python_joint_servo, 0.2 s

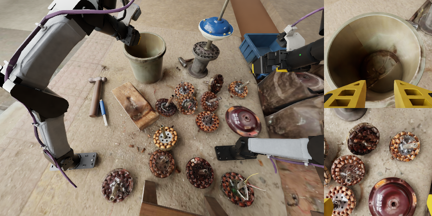R joints -12 78 98 -83 -5 -12, 277 -445 315, 46 -1 -89, 1 -100 1, 93. L joints -34 125 142 -56 -1 7, 477 84 324, 66 -41 -63, -60 -79 -12, 26. Camera -33 -5 617, 45 -5 -89, -5 -100 3
right.servo_j([-0.213, 1.358, 1.708, -1.454, -0.092, -0.211])
right.gripper.move(0.093)
left.servo_j([-0.591, 2.177, 2.472, -0.979, -0.024, 0.129])
left.gripper.move(0.026)

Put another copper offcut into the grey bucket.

left.servo_j([-0.651, 2.087, 2.319, -1.124, -0.066, 0.283])
